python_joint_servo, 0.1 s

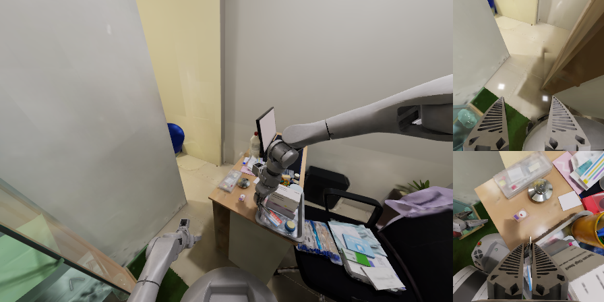R joints 61 -42 -134 -109 137 -40 -33, 464 -148 67, 12 7 -99, 47 -88 -1, 20. L joints 68 1 0 -102 -1 56 1, 416 237 -217, 46 1 -89, 0 -100 -2, 119. Base. Camera 49 24 642, 84 0 -54, 0 -100 1
right.servo_j([1.072, -0.737, -2.343, -1.895, 2.398, -0.703, -0.577])
right.gripper.move(0.020)
left.servo_j([1.190, 0.015, 0.003, -1.772, -0.011, 0.969, 0.014])
left.gripper.move(0.119)
base.move(0.000, 0.000, 0.000)

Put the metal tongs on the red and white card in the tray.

right.servo_j([1.085, -0.756, -2.345, -1.933, 2.248, -0.767, -0.481])
right.gripper.move(0.014)
